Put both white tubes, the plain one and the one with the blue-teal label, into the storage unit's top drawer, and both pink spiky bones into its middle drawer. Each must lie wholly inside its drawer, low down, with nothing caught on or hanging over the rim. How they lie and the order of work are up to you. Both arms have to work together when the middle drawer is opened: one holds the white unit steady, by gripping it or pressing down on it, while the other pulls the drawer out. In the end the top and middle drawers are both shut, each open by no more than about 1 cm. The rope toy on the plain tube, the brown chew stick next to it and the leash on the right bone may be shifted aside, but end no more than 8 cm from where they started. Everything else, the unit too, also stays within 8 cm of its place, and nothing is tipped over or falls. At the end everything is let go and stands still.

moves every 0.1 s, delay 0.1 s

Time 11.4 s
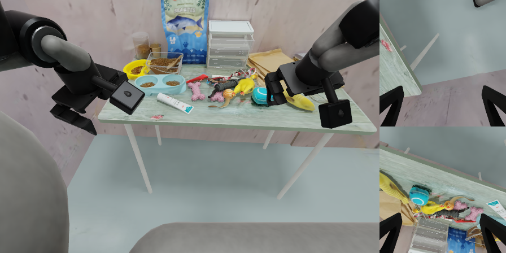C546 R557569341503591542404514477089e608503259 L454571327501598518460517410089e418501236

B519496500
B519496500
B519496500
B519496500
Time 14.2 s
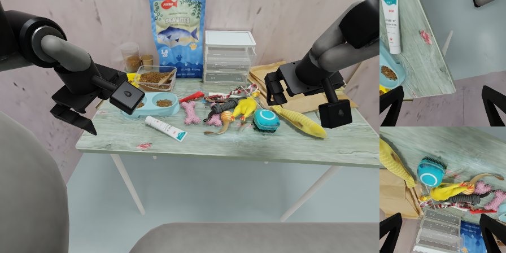C546 R560568337503591542404514477089e612502255 L458570322501598518460517410089e422500231

B519496500
B519496500
B519496500
B519496500
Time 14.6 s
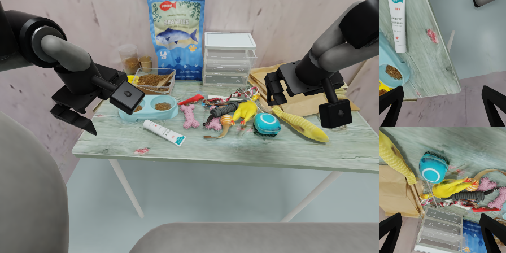C545 R557567341503591542404514476089e610501260 L455569327501598518460517410089e419499236

B519496500
B519496500
B519496500
B519496500
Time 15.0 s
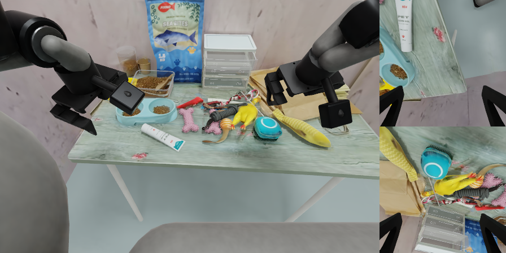C546 R558568340503591542404514476089e610502259 L455570326501598518460517410089e419500235

B519496500
B519496500
B519496500
B519496500
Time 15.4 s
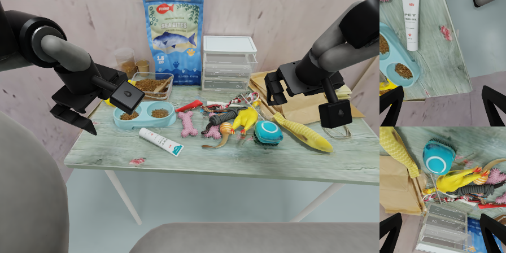C546 R559569339503591542404514477089e611503258 L456571325501598518460517410089e420501234

B519496500
B519496500
B519496500
B519496500
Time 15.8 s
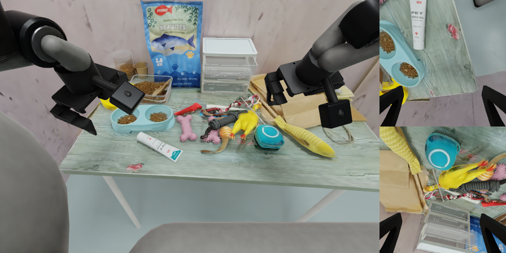C546 R557570339503591542404514477089e609504258 L455572326501598518459517410089e418502235

B519496500
B519496500
B519496500
B519496500
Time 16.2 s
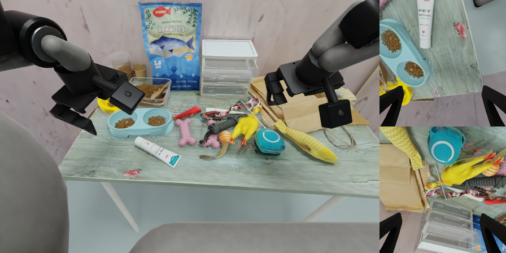C546 R554569342503591542404514477089e606503260 L452571328501598518459517410089e415501237

B519496500
B519496500
B519496500
B519496500
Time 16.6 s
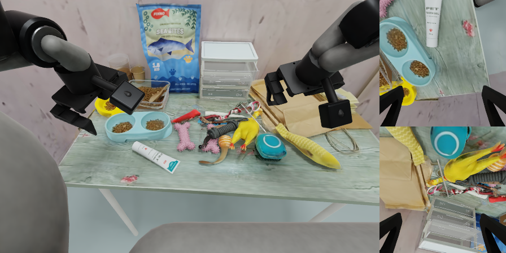C546 R559568340503591542404514477089e611502258 L456570326501598518460517410089e420500235

B519496500
B519495500
B520495500
B519496500
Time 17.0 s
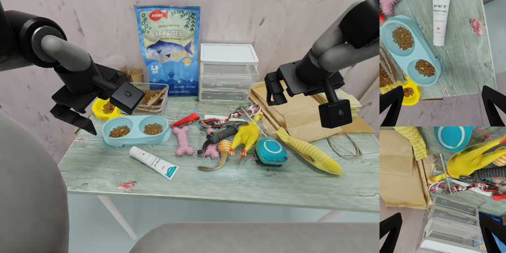C546 R563570340503591542404514477089e614504258 L460572326501598518459517410089e423502235

B519496500
B519496500
B519496500
B519496500
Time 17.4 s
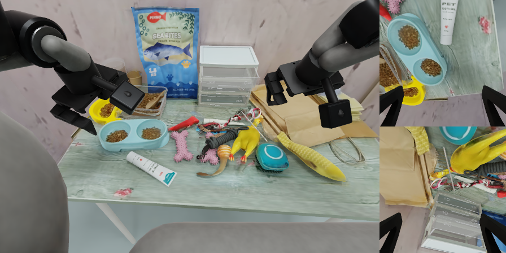C546 R558571338502591542404514476089e610505257 L455573323501598518461517410089e420503231

B515497500
B510498500
B505498500
hold
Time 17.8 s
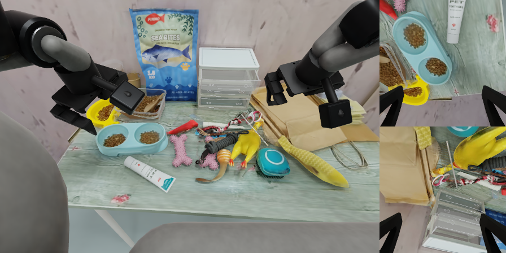C546 R557567340503591542404514477089e609502258 L454570326501598518459517410089e418500236

hold
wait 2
L515506508500497499492
L530512516501495499492
L548518523502495498483
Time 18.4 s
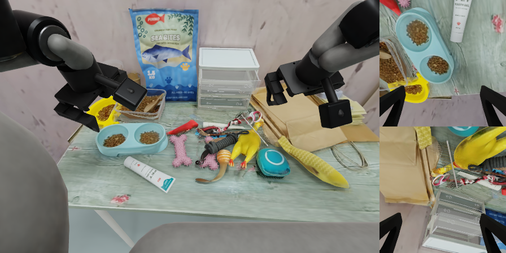C546 R557567340503591542404514477089e609502258 L456570329500598519465518408083e417502240

L559523526501494496487
L563524528501493496480
L564524527501493496487e521526574
L562525526501493496481e533520569
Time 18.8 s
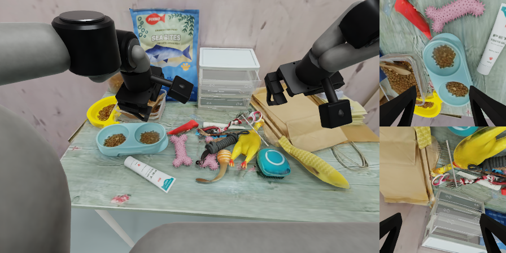C546 R557567340503591542404514477089e609502258 L477579341501597523477522405056e417514266

L561517531504494497488
L558517531504496497488
L551527522501498498495
L541533520
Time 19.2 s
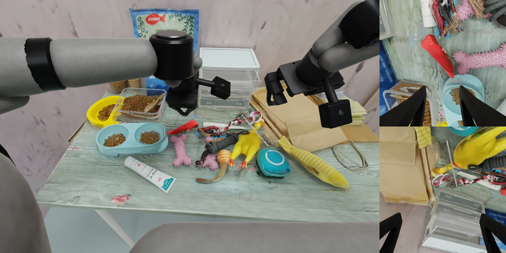C546 R557567340503591542404514477089e609502258 L499587353502596526488527404036e431524290

L537534518499500499500
L532531515
L528529513
L517518506
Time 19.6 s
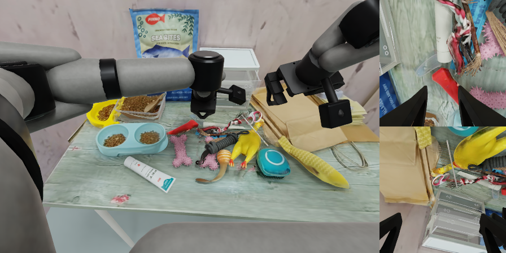C546 R557567340503591542404514477089e609502258 L511599361502596527490527404034e442534300

L508507499
L502502498
L502501498
L502501499
hold
L501509503
L502517507500499500500
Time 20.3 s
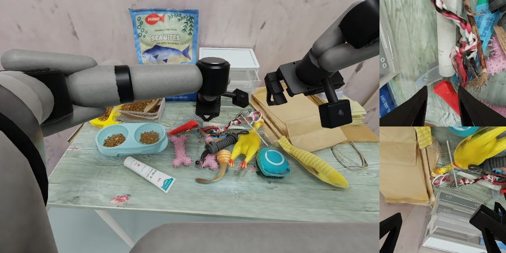C546 R557567340503591542404514477089e609502258 L514602363503596526490526404034e446537303

L502523507
L503524507
L503518502
L502514497
